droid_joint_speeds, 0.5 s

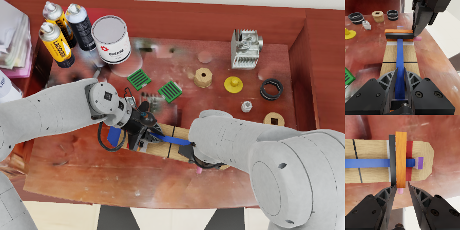R joints -127 95 109 -117 -154 20 -18, 327 -89 60, 1 0 -100, -15 -99 0, 30. L joints 154 59 -120 -94 -76 -9 -39, 397 36 63, -10 -64 -76, -99 14 1, 18. Camera 103 -12 972, 38 2 -93, 6 -100 0

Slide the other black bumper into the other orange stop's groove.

[0.13, -0.03, 0.02, -0.02, 0.04, 0.10, -0.06, 0.63, 0.00, 0.00, 0.00, 0.00, 0.00, 0.00, 0.00, 1.00]
